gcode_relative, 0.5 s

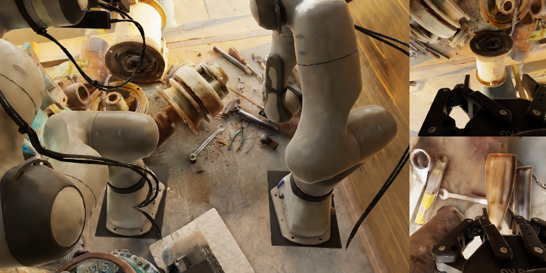R 390 -208 44, 13 -7 -99, -79 59 -14, 33. L 350 313 541, 48 0 -88, 1 100 1, 88. Camera -318 0 1049, 50 5 -86, 5 -100 -3

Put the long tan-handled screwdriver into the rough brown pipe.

T1 G91 G1 X0.0 Y0.7 Z1.4 A0.0 B0.0 C0.0 S0.0
